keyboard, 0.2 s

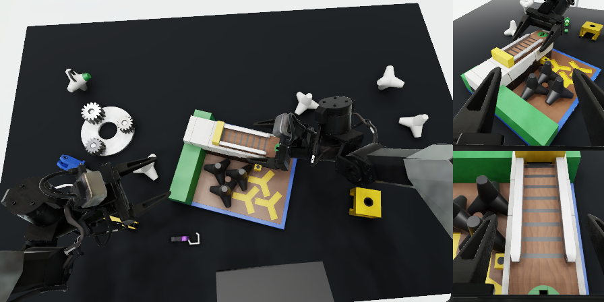R 65 591 210, -89 40 22, 24 0 97, 78. L -128 498 107, 89 9 44, 44 3 -90, 63. Camera 677, 0 95 30, 100 0 0

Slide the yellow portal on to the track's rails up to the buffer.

R> d2 r1 w1 x1
